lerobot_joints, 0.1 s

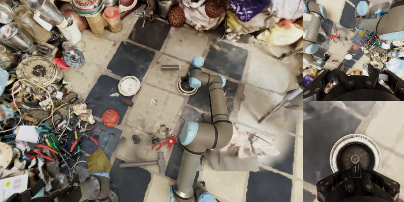R joints 77 -36 54 -108 -91 -14, 823 -360 34, 0 0 -100, -3 100 0, 20. L joints 0 -107 32 -15 -62 -91, 258 225 724, 47 2 -88, -3 100 1, 87. Camera 320 -19 1151, 31 -3 -95, -7 -100 0
{"right_j1.pos": 77.0, "right_j2.pos": -36.1, "right_j3.pos": 54.2, "right_j4.pos": -108.5, "right_j5.pos": -90.6, "right_j6.pos": -13.8, "right_grip.pos": 23, "left_j1.pos": 0.4, "left_j2.pos": -106.6, "left_j3.pos": 31.9, "left_j4.pos": -14.9, "left_j5.pos": -62.0, "left_j6.pos": -90.5, "left_grip.pos": 99}

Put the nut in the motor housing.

{"right_j1.pos": 77.1, "right_j2.pos": -37.9, "right_j3.pos": 52.7, "right_j4.pos": -105.4, "right_j5.pos": -90.6, "right_j6.pos": -13.6, "right_grip.pos": 23, "left_j1.pos": 0.4, "left_j2.pos": -106.6, "left_j3.pos": 31.9, "left_j4.pos": -14.9, "left_j5.pos": -62.0, "left_j6.pos": -90.5, "left_grip.pos": 99}
